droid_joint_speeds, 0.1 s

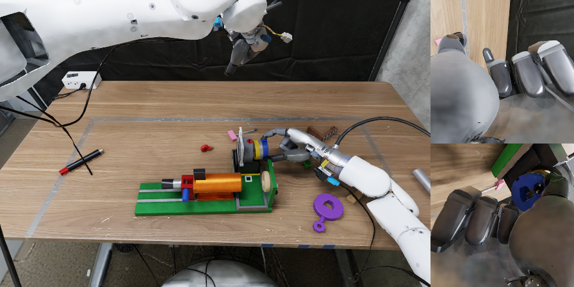R joints -49 -26 -6 -65 -13 46 27, 541 -129 75, -3 83 -56, -100 -3 1, 56, tips -63 -134 229, -61 -202 229, -27 -140 130, -8 -146 121, 9 -152 116. L joints -32 21 89 -92 42 10 -58, 641 -18 297, 27 59 -76, 90 -44 -2, 32, tips -61 151 218, -60 192 218, -28 152 127, -8 158 118, 9 162 111. Camera 64 4 642, 67 3 -74, 2 -100 -2

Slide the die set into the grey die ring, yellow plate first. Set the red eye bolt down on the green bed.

[0.00, 0.00, 0.00, 0.00, 0.00, 0.00, 0.00, 0.51, 0.000, 0.000, 0.000, 0.000, 0.000, 0.000, 0.000, 0.000, 0.000, 0.000, 0.000, 0.000, 0.000, 0.000, 0.000, 0.00, 0.00, 0.00, 0.00, 0.00, 0.00, 0.00, 0.65, 0.000, 0.000, 0.000, 0.000, 0.000, 0.000, 0.000, 0.000, 0.000, 0.000, 0.000, 0.000, 0.000, 0.000, 0.000]
